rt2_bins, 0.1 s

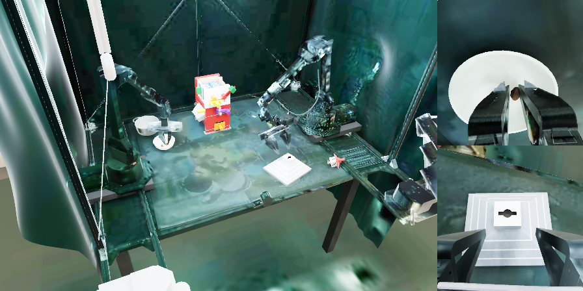R -157 -163 95, -68 -20 -71, -28 96 0, 55. L 160 259 23, -1 1 -100, -32 -95 -1, 10. Camera -1021 484 936, 73 -30 -62, -38 -93 0

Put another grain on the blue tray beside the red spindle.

0 128 128 128 128 128 128 1 128 127 141 128 128 128 255
